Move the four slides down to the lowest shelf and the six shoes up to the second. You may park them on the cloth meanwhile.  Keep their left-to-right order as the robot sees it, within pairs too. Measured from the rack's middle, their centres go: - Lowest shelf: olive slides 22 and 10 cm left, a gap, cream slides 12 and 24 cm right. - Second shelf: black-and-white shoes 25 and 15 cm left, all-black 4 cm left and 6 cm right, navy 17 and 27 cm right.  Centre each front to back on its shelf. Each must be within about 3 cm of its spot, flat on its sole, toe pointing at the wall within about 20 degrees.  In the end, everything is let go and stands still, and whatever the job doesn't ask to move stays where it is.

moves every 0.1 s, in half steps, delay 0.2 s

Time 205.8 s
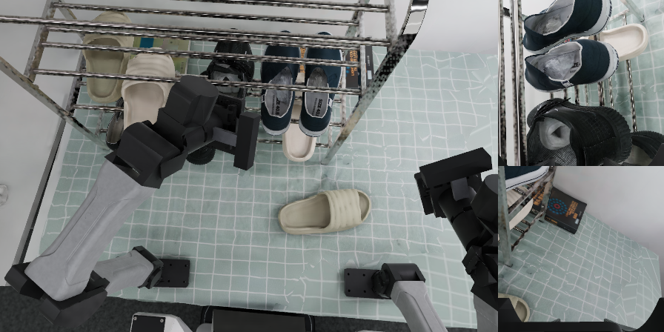C572 R594661294507559581588459523049 L484655329545569557487569428055

L487498468489504501500
L480490458489504501500
L469468448491504500500
L459454436494506501500
L446452455511508495500
L434460478527510492500
L398486504551504491500
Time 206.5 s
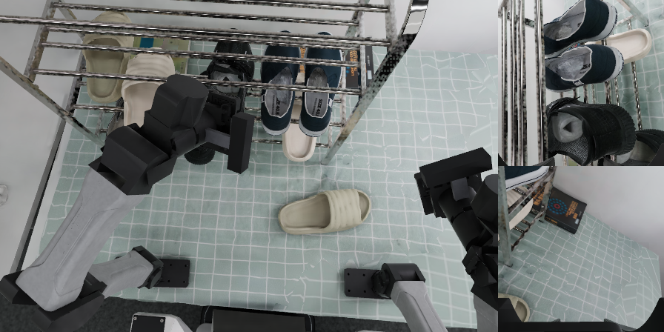C572 R594661294507559581588459523049 L482646327548564560488573433055

L382504527571500491500
L370528530576494497493
L376528528576492502493
L412536519550494503488
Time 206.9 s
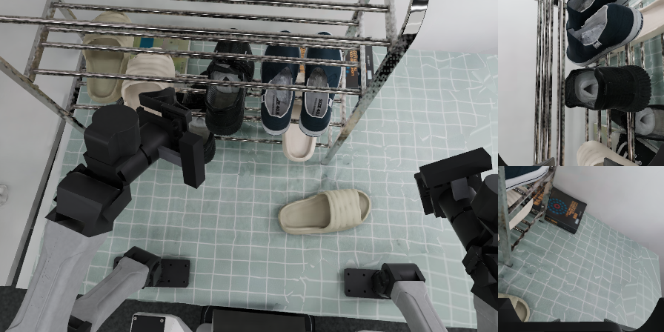C572 R594661294507559581588459523049 L461644327546542579496589455052

L443546511524494500490
L486530507508502498500
L505524502501508497500
L510520498496508497500
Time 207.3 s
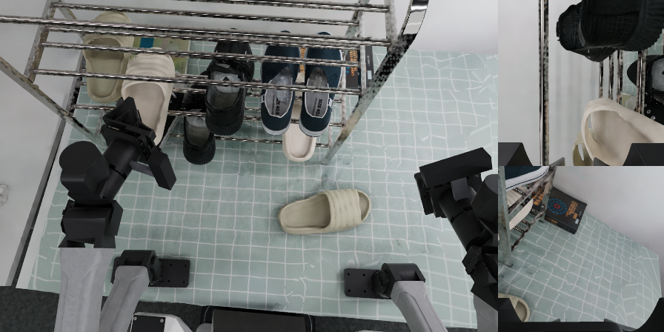C572 R594661294507559581588459523049 L442651330535521591499598478034

L509528496492506497500
L509536496488506497500
L509542496485506496500
L509542496485506496500
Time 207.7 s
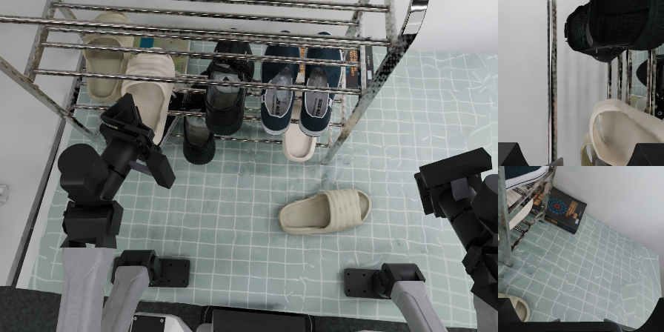C572 R594661294507559581588459523049 L442649331536516592498599483035

L507542497485506496500
L507542497485504496500
L507544497485504496500
L506544495483504497500
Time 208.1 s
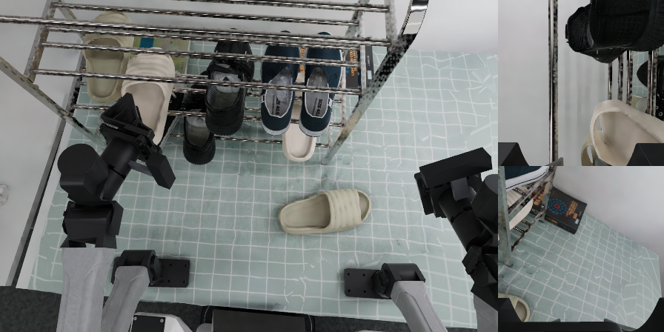C572 R594661294507559581588459523049 L442649331536516592498599484035

L506544495483504497500
L506544495483504497500
L506544495483504497500
L506544495483504497500
L506546495483504497500
L506544495483504497500
L505542496486504498500
L503538496486502498500
L503538496486502498500
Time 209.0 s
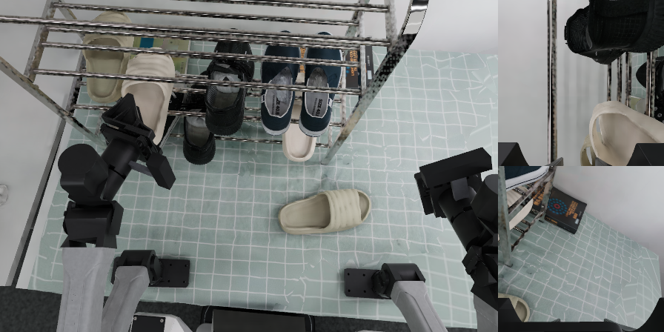C572 R594661294507559581588459523049 L443649331537516591498599483035

L503534496486502498500
L503534496486502498500
L503534496486502498500
L503534496486502498500
L503536496486500498500
L500532496488500499500
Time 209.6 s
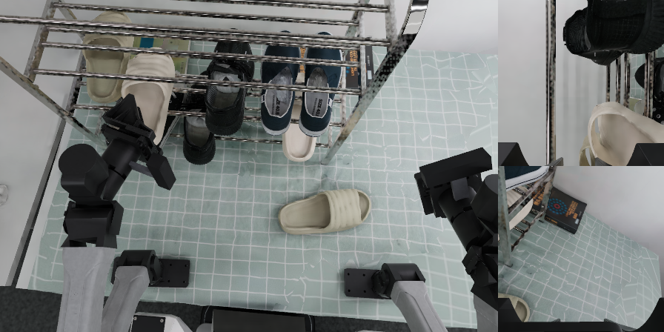C572 R594661294507559581588459523049 L443650331538517591498598483035

L499526498490500498500
L499520498492500497500
L499516498495500498500
L499516498495500498500
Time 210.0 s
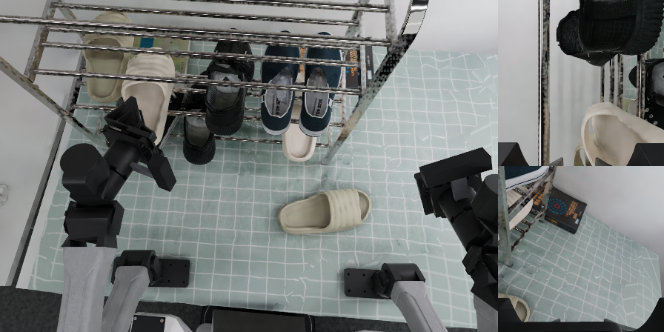C572 R594661294507559581588459523049 L443652330538519590499598480035

L501516497
L501514497
L499514498
L499514498
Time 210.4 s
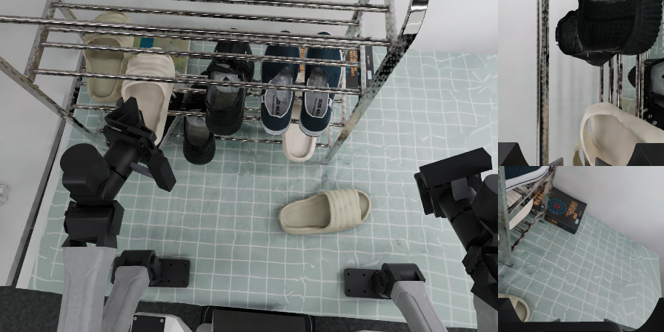C572 R594661294507559581588459523049 L443652330538519590499598480035

L500518509496498497500
L500522520499496498500
L504526536503494496500
L506524550505492496500
L509512556506494495500
L507504557506494495500
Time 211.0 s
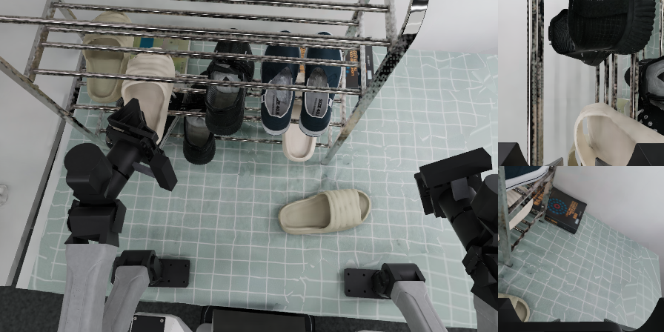C572 R594661294507559581588459523049 L443656332538520590498598479035

L501482555511494495500
L502454552516494497500
L501452553516494497500
L501450555515496495500
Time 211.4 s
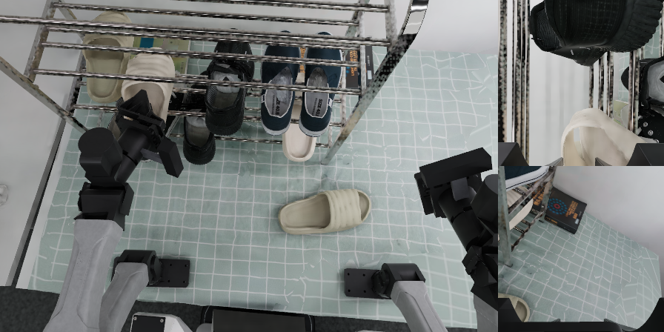C572 R594661294507559581588459523049 L445661340538523590499597476035

L501452553515496495500
L502458552514496496500
L500462542512496497500
L500464533509496496500
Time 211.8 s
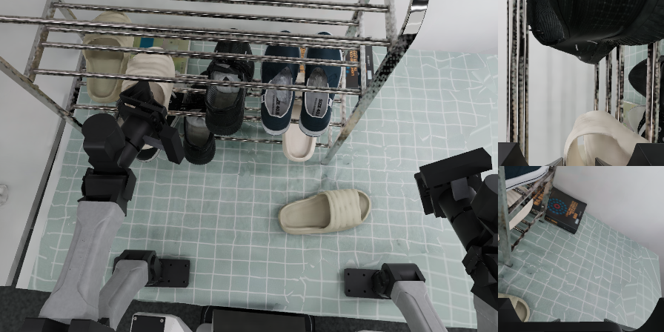C572 R594661294507559581588459523049 L445661347538522590499597477035

L499462522511496495500
L500460518512496497500
L501464515509496496493
L500466513509496496493
